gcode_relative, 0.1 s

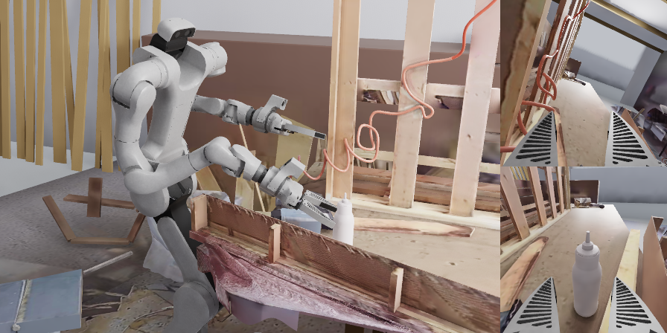R 407 7 138, 84 27 -47, 31 -95 0, 103. L 242 252 306, 99 -1 -12, 4 -94 35, 96. Base. Camera 983 -1494 877, -47 81 -34, 87 50 0

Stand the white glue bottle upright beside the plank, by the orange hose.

T1 G91 G1 X5.7 Y1.5 Z-3.0 A0.0 B0.0 C0.0 S103.5
T2 G91 G1 X0.0 Y0.0 Z0.0 A0.0 B0.0 C0.0 S97.0
